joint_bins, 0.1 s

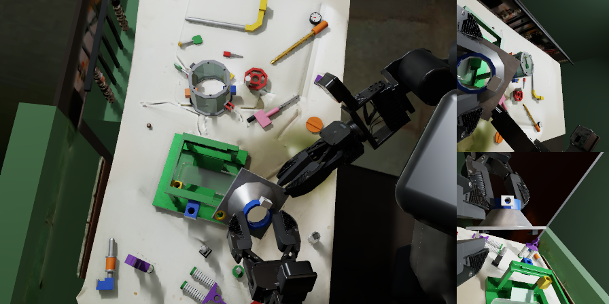R joints 50 -24 -3 -147 -61 33 12, 250 -40 185, 61 75 -24, 35 -53 -78, 25. L joints -38 82 -79 -144 38 3 2, 291 33 209, 40 -83 -38, -92 -36 -18, 52. Camera 304 198 1105, 8 -29 -96, -97 -26 0

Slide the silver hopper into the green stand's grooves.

126 130 131 129 130 128 126 62 128 128 128 128 128 128 128 110
